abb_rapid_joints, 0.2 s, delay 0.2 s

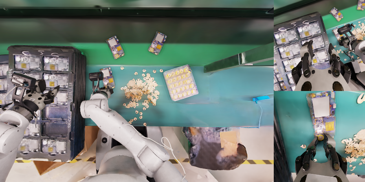R joints -65 -110 42 -60 -93 45 67, 368 120 15, 37 0 -93, 13 -99 5, 18. L joints 109 -42 -106 -133 38 4 -58, 374 310 241, 64 -20 -74, -29 -96 1, 49. Camera 367 -63 854, -2 1 -100, 1 -100 -1
T_ROB_R: MoveAbsJ [-64.7,-109.9,42.2,-60.5,-92.5,45.0,66.7], vmax, fine, tool0;
T_ROB_R: g_MoveTo 18.2;
T_ROB_L: MoveAbsJ [108.9,-41.9,-106.1,-132.7,38.3,4.4,-58.4], vmax, fine, tool0;
T_ROB_L: g_MoveTo 48.6;

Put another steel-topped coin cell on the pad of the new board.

T_ROB_R: MoveAbsJ [-64.7,-110.0,42.3,-60.4,-92.7,45.1,66.7], vmax, fine, tool0;
T_ROB_R: g_MoveTo 31.0;
T_ROB_L: g_MoveTo 49.9;
